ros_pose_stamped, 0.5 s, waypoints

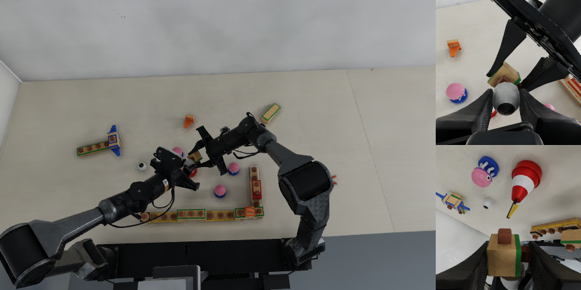R 290 1 146, -12 75 -65, -82 -44 -36, 43. L 260 28 168, 59 -49 -65, -56 -82 11, 30. Camera -40 -48 1013, 40 -3 -92, -5 -100 1
right_pose: {position: {x: 0.2897, y: 0.0006, z: 0.1456}, orientation: {x: -0.812, y: 0.404, z: 0.243, w: 0.344}}
right_gripper: {position: 0.0425}
left_pose: {position: {x: 0.2601, y: 0.0281, z: 0.1684}, orientation: {x: 0.874, y: -0.242, z: 0.383, w: 0.172}}
left_gripper: {position: 0.0302}

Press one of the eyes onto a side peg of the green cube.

right_pose: {position: {x: 0.2891, y: 0.0008, z: 0.1460}, orientation: {x: -0.813, y: 0.402, z: 0.243, w: 0.344}}
right_gripper: {position: 0.0000}
left_pose: {position: {x: 0.2659, y: 0.0261, z: 0.1737}, orientation: {x: 0.874, y: -0.236, z: 0.389, w: 0.171}}
left_gripper: {position: 0.0000}
